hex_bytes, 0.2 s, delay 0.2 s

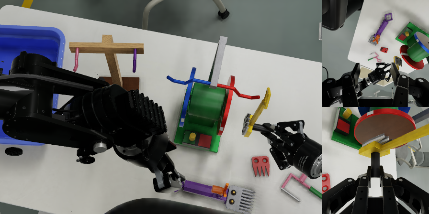R 266 902 283, -50 55 66, 14 -71 69, 18. L 25 688 151, 41 91 -6, -22 16 96, 61. Camera 1034, 0 93 36, 100 0 0

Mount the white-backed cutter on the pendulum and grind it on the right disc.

8277F3825800800800FFF8008008008008008004BB
